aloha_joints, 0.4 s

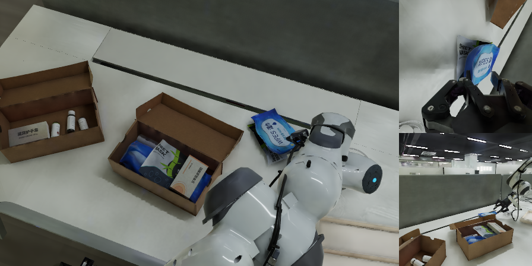R joints -41 53 17 -92 54 139 -35, 690 -198 72, 47 55 -69, 45 52 72, 40. Camera -11 -160 1253, 47 17 -86, 34 -94 0
[-0.711, 0.921, 0.305, -1.605, 0.949, 2.423, -0.603, 0.48]

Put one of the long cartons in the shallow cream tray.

[-0.686, 0.737, 0.292, -1.768, 0.869, 2.433, -0.576, 0.48]
